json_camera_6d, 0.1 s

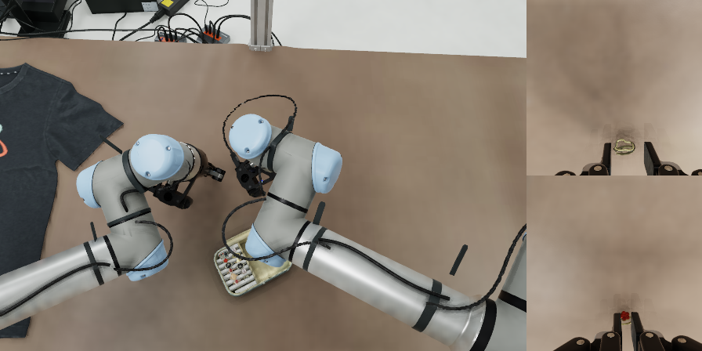R 83 -6 898, 34 19 92, -48 -81 34, 12. L -142 -18 898, 13 6 99, -91 -39 14, 32. Camera 844, 3 -40 -92
{"right": {"position": [0.083, -0.006, 0.898], "rotation": [-0.807, 0.561, 0.183, -0.482, -0.806, 0.343], "gripper": 0.012}, "left": {"position": [-0.142, -0.018, 0.898], "rotation": [-0.396, 0.918, -0.006, -0.910, -0.391, 0.139], "gripper": 0.032}}

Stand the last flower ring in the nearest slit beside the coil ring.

{"right": {"position": [0.083, -0.003, 0.903], "rotation": [-0.816, 0.546, 0.189, -0.465, -0.814, 0.347], "gripper": 0.013}, "left": {"position": [-0.140, -0.016, 0.903], "rotation": [-0.399, 0.917, -0.004, -0.908, -0.394, 0.143], "gripper": 0.031}}
